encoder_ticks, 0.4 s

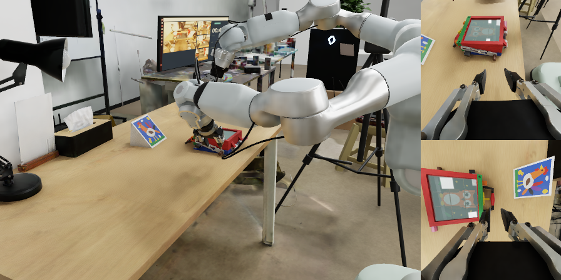R joints 46 70 -96 55 52 -18 -51, 719 -92 125, 31 26 -92, 95 -2 32, 26. L joints -10 -44 47 -73 -39 20 60, 581 95 64, 11 -69 -72, -99 -15 0, 39. Camera 121 1120 484, 40 -86 -33, -91 -42 0
2568,2848,960,2675,2635,1839,1472,26,1938,1545,2582,1214,1606,2280,2735,39

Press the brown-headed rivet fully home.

done
